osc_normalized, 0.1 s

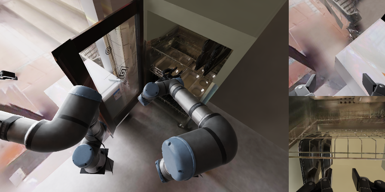R 508 -243 642, 68 -72 13, 73 68 0, 43. L 326 697 741, 46 9 -88, 24 -97 2, 88. Camera -113 -39 1314, 53 2 -85, 3 -100 0

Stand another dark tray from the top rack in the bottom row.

[0.011, -0.066, 0.123, 0.007, 0.010, -0.010, 0.02, 0.000, 0.000, 0.000, 0.000, 0.000, 0.000, -1.00]
